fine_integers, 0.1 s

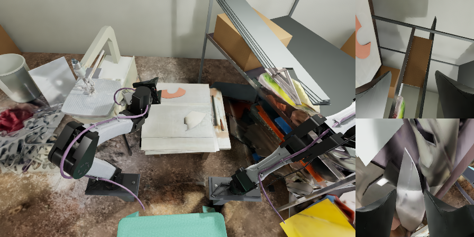R 154 -608 199, -26 -24 -94, -77 64 5, 43. L 401 101 200, 96 -4 -26, 26 16 95, 69. Camera -173 2 879, 51 0 -86, 3 -100 2
15421,-60792,19865,11918,-25261,1555,4336,40066,10071,19975,12789,14604,9281,6865

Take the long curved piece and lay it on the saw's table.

15495,-60838,22274,11855,-25272,2464,39,40066,10072,19974,12790,14605,9282,6942
